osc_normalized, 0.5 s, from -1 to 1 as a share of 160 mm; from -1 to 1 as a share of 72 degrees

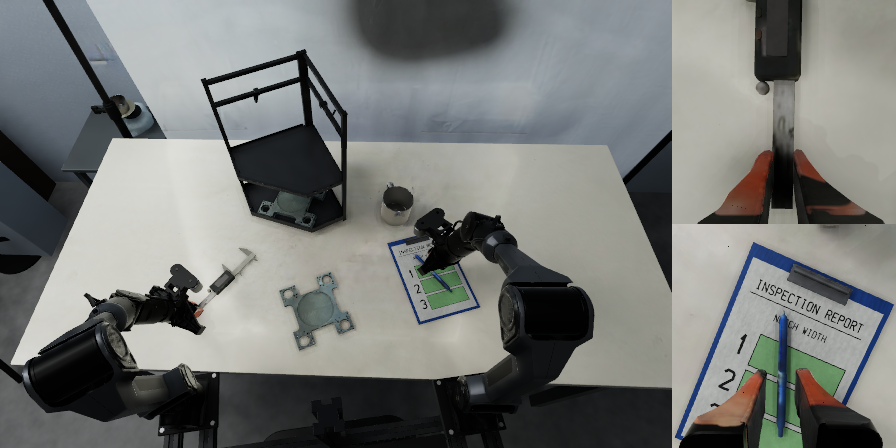R 314 -255 70, 19 18 -96, 62 -79 -2, 24. L 201 328 13, 29 -22 -93, -60 -80 0, 14. Camera -102 -38 920, 52 2 -86, 2 -100 -2

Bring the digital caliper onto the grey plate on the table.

[0.000, 0.000, 0.000, 0.000, 0.000, 0.000, 0.52, -0.007, -0.001, 0.131, 0.000, 0.000, 0.000, 1.00]
